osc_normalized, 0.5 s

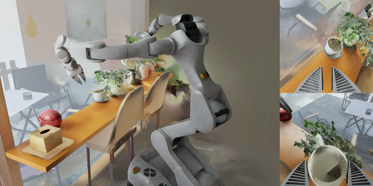R 605 -92 343, 32 55 -77, 86 -50 0, 95. L 580 373 234, 33 -55 -77, -39 -82 42, 22. Base. Camera -887 1123 728, 70 -62 -34, -66 -75 0

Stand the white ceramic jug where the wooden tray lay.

[-0.250, 0.523, 0.381, 0.000, -0.003, 0.297, 0.10, 0.000, 0.000, 0.000, 0.000, 0.000, 0.000, 0.60, 0.000, 0.000, 0.000]
